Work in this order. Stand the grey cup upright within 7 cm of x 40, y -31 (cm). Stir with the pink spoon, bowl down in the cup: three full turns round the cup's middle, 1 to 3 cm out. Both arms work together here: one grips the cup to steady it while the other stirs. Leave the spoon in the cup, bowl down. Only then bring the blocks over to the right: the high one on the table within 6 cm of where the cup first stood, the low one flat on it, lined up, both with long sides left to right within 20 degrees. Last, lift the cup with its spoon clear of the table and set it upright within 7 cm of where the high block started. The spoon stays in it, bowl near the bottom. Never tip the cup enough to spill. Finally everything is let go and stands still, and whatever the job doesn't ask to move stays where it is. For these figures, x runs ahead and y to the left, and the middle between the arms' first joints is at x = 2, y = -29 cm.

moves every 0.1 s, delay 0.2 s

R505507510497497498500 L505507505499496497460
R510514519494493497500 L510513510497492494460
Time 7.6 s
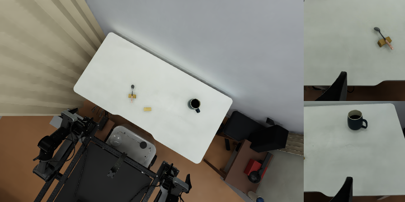C585 R540712176540563566585502447100 L404714251541567561586494448100

R515520528489491496500 L516520516494489491460
R518521533486491495500 L520523520491488489473
R517516527488494495500 L518520518491490490486
R517516528488495495500 L518519517488491491500
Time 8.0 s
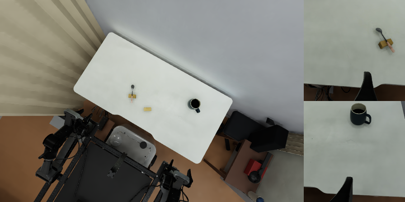C585 R543719183536570562589495454100 L408720255539568561590487458041

R518519530487495495500 L518520517485492492500
R515515524490495495500 L514515514488494494500
R516515526491495495500 L514515514488494494500
R517518528490494495500 L515517515485493495500
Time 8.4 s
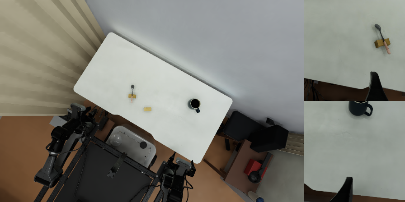C585 R547724191535577553591486460100 L413727260540574554591474468038

R515515525492495495500 L513515513487493495500
R516515528495495496500 L514516514487493495500
R518516531496495496500 L516518514487493495500
R518515532497495497500 L516518514487493495500
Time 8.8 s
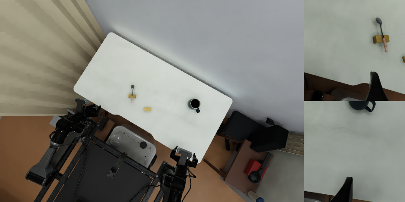C585 R552731199535581546592479467100 L417732264539580545592466479038

R518515535500494497500 L518520514489493495500
R519516537501494498500 L520521513489494496500
R520518539502493498500 L521522514490493496500
R520518540504493499500 L523524513491494497500
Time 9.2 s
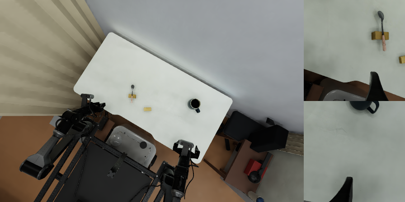C585 R557738208534583544593476473100 L422739268540585535591461491038

R520519539506493501500 L526524512493494498500
R519518540507493501500 L527524512494494498500
R514511529506495501500 L520516510497495498500
R514511529507494501500 L522517508499497500500
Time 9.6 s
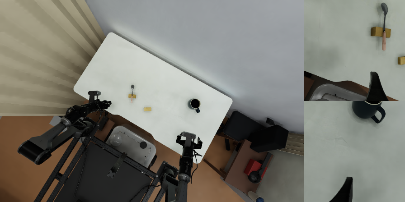C585 R563746220530582548595478478100 L430748271539588527591459500038

R516514531508494502500 L527521506501499502500
R518518537509493503500 L532526506501498502500
R513512528508494502500 L524518506
R513512528509494503500 L524519504504499502500
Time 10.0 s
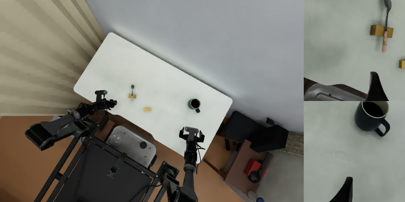C585 R568751229525580555597482483100 L437756272536590525592462503038

R514514530511494504500 L528522502506499503500
R517517535513494505500 L532526502507499504500
R512511527510495504500 L523519504506499503500
R512511528511495504500 L524519503508499503500
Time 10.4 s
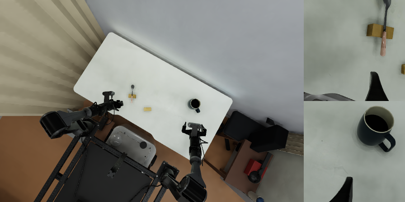C585 R573757238518575564598488487100 L446764272533590529594465502038

R513513529513494504500 L526521502510500503500
R513513528513494504500 L526521502510499503500
R511511525513494503500 L522519503511498503500
R510508522511494503500 L517516503510498502500
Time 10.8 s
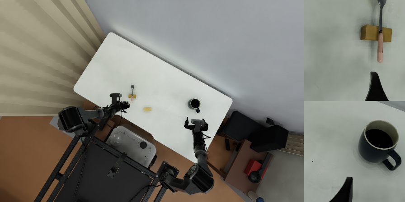C585 R577763248510566574599495491100 L455772272529588538595470497038

R508507519510495502500 L514514503509498502500
R505503513507497502500 L509509503507498501500
R504502510506497501500 L505508504506497501500
R505502509506497501500 L503508504506497501500
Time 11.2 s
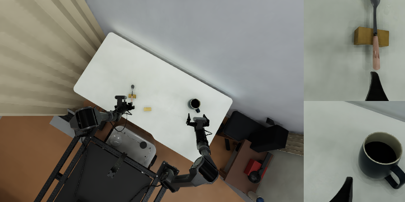C585 R579766253505560580600498495100 L459776272527585545596473495038

R505503509506497501500 L502509504506497501500
R504503509505498501500 L502508503506498501500
R503502508505498501500 L502508504506498501500
R504502508506498501500 L502507504506498501500
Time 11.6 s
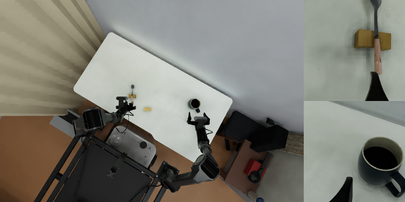C585 R581767255503556583600499496100 L459779273524583550597475495038

R504501508505498501500 L502507504505497501500
R503500506504498501500 L501504503503498501500
R501499503503498500500 L501502502
R500499502 L500500501
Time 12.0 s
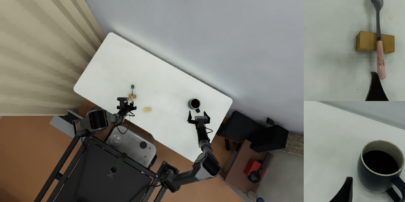C585 R582768257502553585600500498100 L460781274522581554597476496038

R500499501
R501499501
R501499501
R501499501
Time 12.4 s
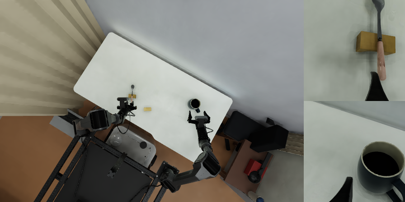C585 R582768257501552585600501498100 L460781274522581554597476497038

hold
hold
hold
hold
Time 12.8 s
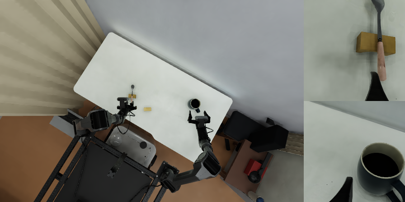C585 R582768258501551586600501499100 L460781274522581555597476497038

R501507509500497500500 L501506502
R502513517500493500500 L502513505
R501520524499491501500 L503516507
R498522526499491501500 L504516508
R497519519498494501500 L502511507
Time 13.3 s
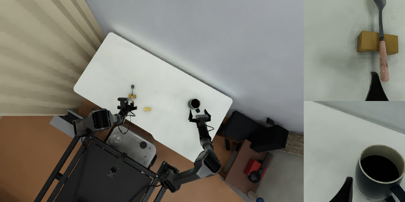C585 R584771262496550586600500505100 L460785274521581555597478495038

R495518516498496501500 L502509507
R496516514 L501507506
R497515513 L501507506
R497511508 L501504505
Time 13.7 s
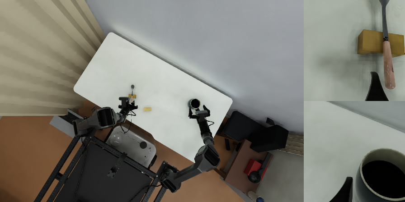C585 R583776268490550586599500511100 L461788276521581555597478495038

R498509507 L501504505
R499508507 L501504505
R500508508 L500505505
R500507507 L500504504
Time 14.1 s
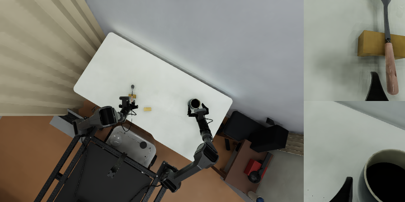C585 R582779271489550586599500513100 L461790277521581555597478495038

R500507507 L500504504
R500508507 L501504504
R500507507 L501504505
R500505504 L500502504
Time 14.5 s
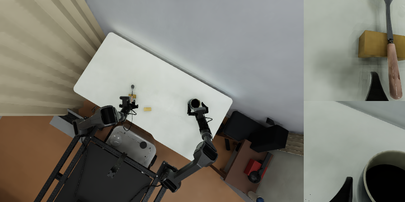C585 R582781273489550586599500513100 L462792278521581555597478495038

R500504503 L500501503
R500503501 L499500502
R500502501 L499500502
R500502501 L499500502
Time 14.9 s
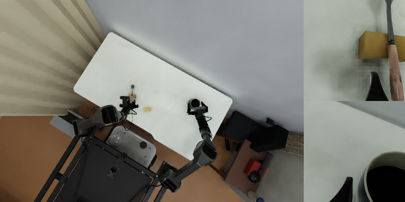C585 R582782274489550586599500513100 L462792278521581555597478495038

R500502501
hold
hold
hold
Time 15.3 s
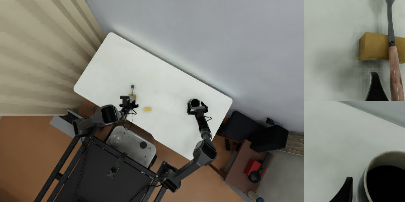C585 R582783274490551585599501511100 L462792278522581555597477496038

hold
hold
R500499500500500499472 L500500500501501500462
R500500500500500499472 L500500500501501500462
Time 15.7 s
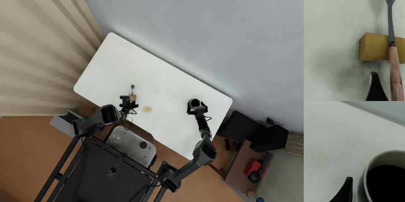C585 R582783274490552585599501511093 L462792279522581555597476496030

R500500500500500499486 L500500500500500500478
R500499499500500500487 L499501500500500500489
R500500499500500500487 L499501499500500500489
L500500499500500500489
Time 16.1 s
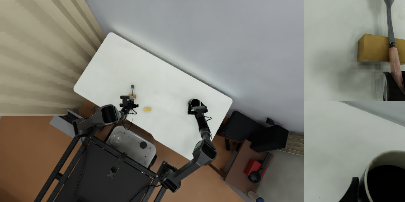C585 R582783274490552585599501511086 L462792279522580556597476495011

hold
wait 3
R499494500 L500485500
R499489501 L500471500
R494482501500499500490 L504464500495496495490
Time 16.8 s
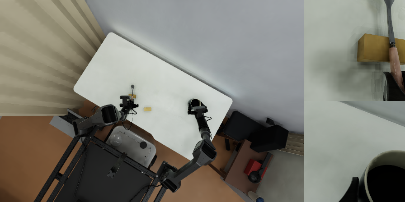C585 R582783274490552585599501510086 L462790279523580556597476496011

R490475503501498500490 L508466500490491491490
R479475506503495500490 L512474499486488488490
R471475511505493500490 L512480500484487487490
R466476514506492499490 L516482500483487486490
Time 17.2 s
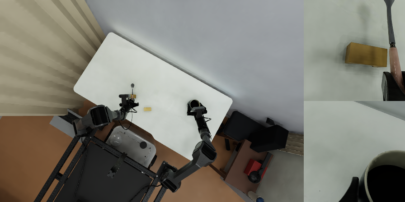C585 R579782271490557582599502511086 L464780279525582552595468505011

R464477515507492499490 L519481501483487485490
R465476515508492499490 L520480501483487485490
R466476516509492500490 L521479501482487484490
R465475517509492500490 L522478500482488484490
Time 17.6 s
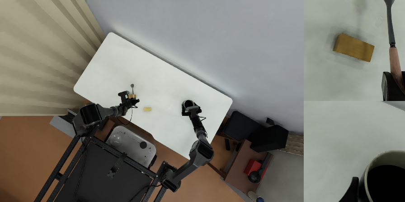C585 R566782272483559579598503519086 L468775280530586541587458525011

R465476516509493501490 L522478500481488485490
R465477516509493501490 L523477500481490485490
R464476517509493501490 L523476500481491486490
R464476517509492501490 L524474500480490485490
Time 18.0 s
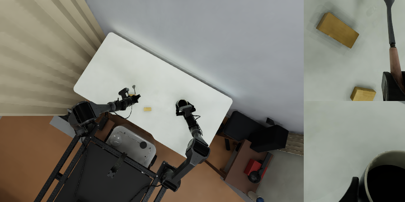C585 R553782273476559577596503527086 L475769281540588527574452548011

R463475517509492501490 L524473500479491486490
R463475517509492501490 L525472500479492486490
R463476517509493502490 L525471500478493486490
R463476517509493502490 L525470500478495487490
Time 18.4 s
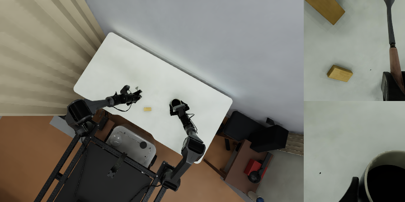C585 R542782274470559575594503535086 L481763282548586515561455565011

R462476516509493502490 L525469500478495487490
R462476516509493502490 L525470499477496488490
R463475517509493502490 L525472498476498489490
R467478517509494503490 L526471497475500489490
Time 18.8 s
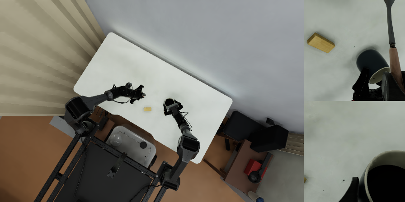C585 R530782275465559573591503542086 L488754284559580499551463578011

R471480516509494503490 L526470497475501489490
R481481515509496503490 L518478496482501492490
R488484516509498503490 L515479496484502494490
R492487516509498503490 L515479497485503494490
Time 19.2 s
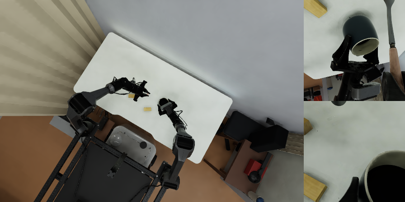C585 R520782275460559571588503548086 L496747285567572482547478586011

R492488516509498503490 L515478498485504494490
R494488514508498502490 L510484497489503495490
R495490513507499502490 L508486496491503496490
R496492512506499502490 L508486496492503496490
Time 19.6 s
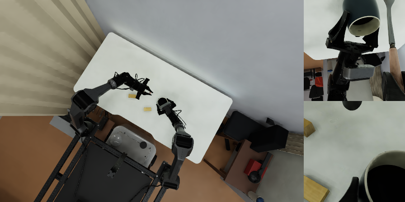C585 R519783277459556572588502548086 L500743285570565471548487587011

R496493511506499502490 L509485497492503496490
R496495510505499502490 L509485497492503496490
R496497509505499502490 L508485497492503496490
R497498509504499501490 L508485497493503497490
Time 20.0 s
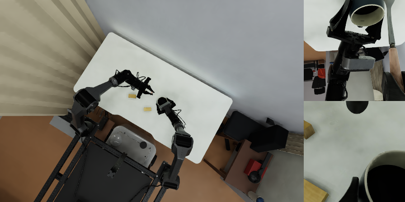C585 R519783278459555573588502548086 L502741285571562466549492587011

R497500507504499501490 L507486498493503497490
R497500506503499501490 L505488497495503497490
R498499506 L502491497496502498490
R498499505 L501492497497502498490
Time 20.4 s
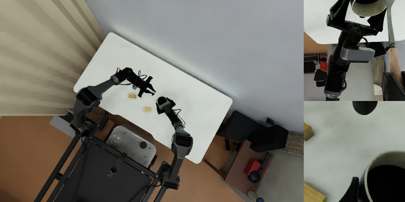C585 R518783279459553574588501548086 L504739286571559461551495586011

R498499505 L502492497498501498490
R498499504 L502492497
R498499504 L502493497
R498499503 L501493497
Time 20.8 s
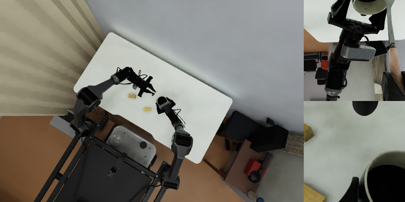C585 R518783279458553574587501549086 L504739285571558460551496586011

R499499503 L501494498
R499499503 L501496499
L501497500
L500498500
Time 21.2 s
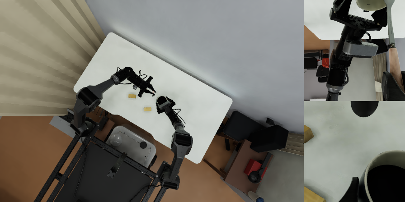C585 R518783280458552574587501549086 L504738285571557459552497586011

hold
hold
hold
L510501493
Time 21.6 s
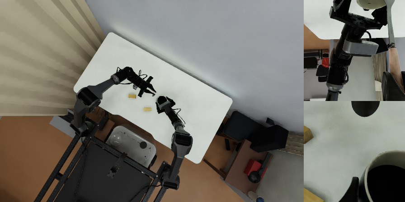C585 R518783280458552574587501549086 L504737285572556459551497586011

L521503487
L531508482
L538514479499500500490
L527514485
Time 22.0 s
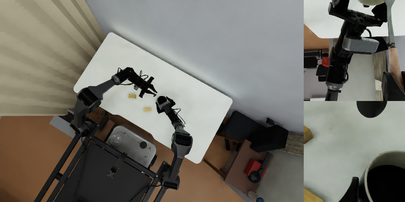C585 R518783280458552574587501549086 L509736282572556459552496585011

L516526492
L508537498500499499490
L506534501
L504539501
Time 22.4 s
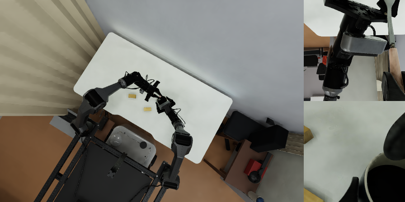C585 R518783280458552574587501549086 L516742278573554458552497586011

L503543503503500500490
L502536503
L503536504504499499490
L505536506504499498490
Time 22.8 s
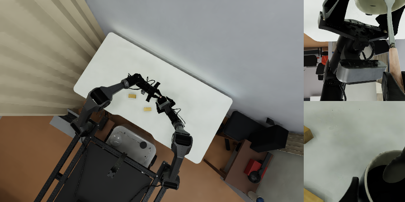C585 R518783280458552575587501549086 L517753279573554458552496585011

L509528505503500496490
L512518503501500495490
L513509497499500494490
L512504491497500494490
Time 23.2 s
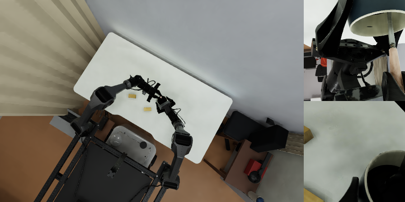C585 R518783280458552575587501549086 L519761280575552460551492586011

L507504484494502497490
L503504479493503499490
L496505479493503502490
L491505481493502505490
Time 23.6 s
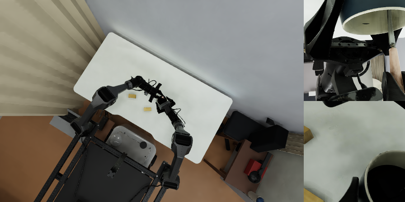C585 R518783280458552575587501549086 L521761278578546458550493586011

L486506486495502508490
L484503491497502509490
L484502497501502508490
L485503503504501508490
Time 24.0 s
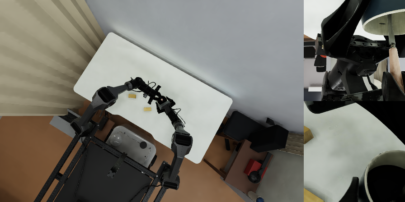C585 R518783280458552575587501549086 L519762275575548455551501586011

L489504509506501506490
L493506515508500504490
L499506516508499501490
L505504517508499498490
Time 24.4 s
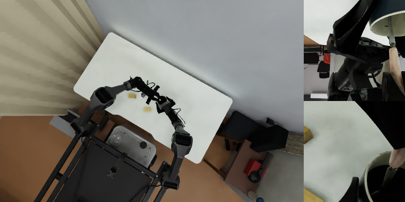C585 R518783280458552575587501549086 L515761275572554455553501585011

L511503512507499495490
L514504507505500493490
L514507501501500493490
L513507495498500494490
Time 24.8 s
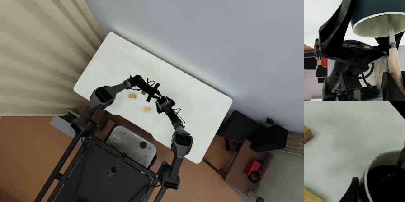C585 R518783280458552575587501549086 L519760280576552460551492586011

L509506488495501496490
L506505481493502497490
L501504479493503500490
L496505479493503503490
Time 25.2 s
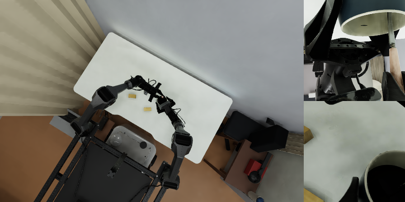C585 R518783280458552575587501549086 L521761279579546459549494587011

L489507482494502506490
L485506485495502508490
L484504492499502509490
L483503498502502509490
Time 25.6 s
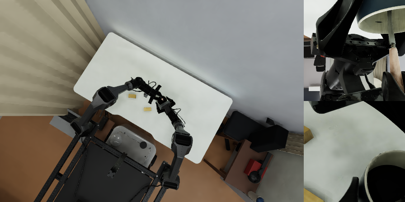C585 R518783280458552575587501549086 L519762275577547456550500587011

L486503506505501507490
L489505512507500506490
L495506515508500503490
L500506516508499500490
